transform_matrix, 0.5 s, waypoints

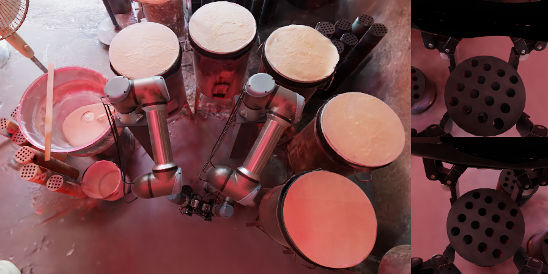R -439 -56 142, 13 40 -91, 95 -30 0, 81. L -418 11 144, -14 -40 -91, -95 31 1, 84. Camera -571 -51 1834, 37 -1 -93, -3 -100 0
right matrix: 0.269 0.955 0.127 -0.439 0.866 -0.297 0.402 -0.056 0.422 0.002 -0.907 0.142; gripper: 0.081
left matrix: -0.273 -0.952 -0.137 -0.418 -0.865 0.305 -0.399 0.011 0.422 0.010 -0.907 0.144; gripper: 0.084

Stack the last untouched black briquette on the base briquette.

right matrix: 0.277 0.952 0.131 -0.437 0.862 -0.307 0.403 -0.062 0.423 0.001 -0.906 0.138; gripper: 0.060
left matrix: -0.276 -0.952 -0.134 -0.415 -0.862 0.307 -0.404 0.003 0.425 0.004 -0.905 0.139; gripper: 0.060
